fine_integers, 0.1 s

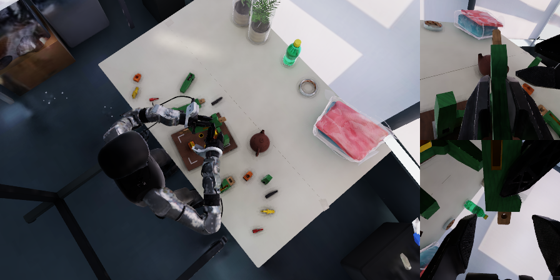R 325 -35 186, 69 68 -27, -20 53 82, 58. L 330 6 170, 74 -66 -14, -59 -74 32, 14. Camera 107 -282 1257, 15 21 -97, 79 -61 -1
32452,-3512,18646,2492,20234,12121,5817,33048,573,16968,19419,-3893,14805,1413

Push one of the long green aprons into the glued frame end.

32444,-3599,18705,2646,20280,12177,5904,33054,580,16950,19427,-3893,14808,0
